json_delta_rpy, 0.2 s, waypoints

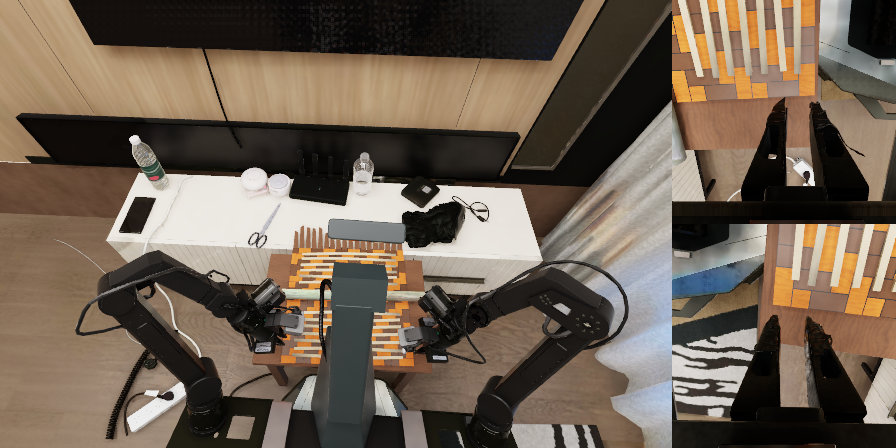R 122 -176 113, -8 35 -93, 99 12 -4, 14. L 117 173 121, -1 -38 -92, -100 1 1, 16. Camera -147 26 1049, 56 3 -83, 6 -100 1

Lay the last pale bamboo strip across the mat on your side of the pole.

{"right": {"position": {"x": 16.4, "y": -35.9, "z": 36.1}, "rotation": {"roll": 1.7, "pitch": -2.0, "yaw": -2.7}}, "left": {"position": {"x": 10.2, "y": 35.0, "z": 29.4}, "rotation": {"roll": -0.4, "pitch": -0.5, "yaw": 1.2}, "grip": 0.16}}
